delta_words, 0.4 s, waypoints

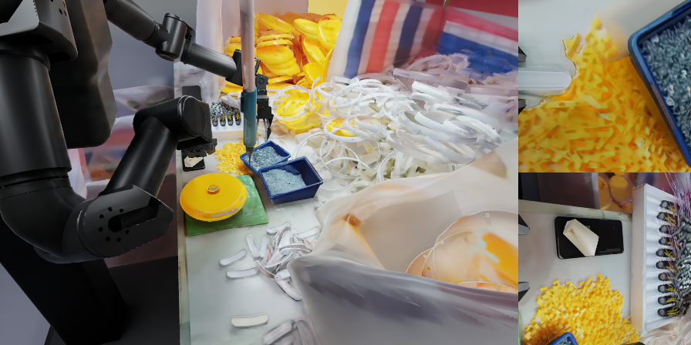R -171 465 745, -11 70 71, 99 0 15, 39. L 4 594 1049, 0 95 -32, -100 -1 -3, 32. Camera 613, 0 59 81, 100 1 0

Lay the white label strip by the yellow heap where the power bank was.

R right 0 tipaway 0 open 1 L right 1 tipaway 0 close 24
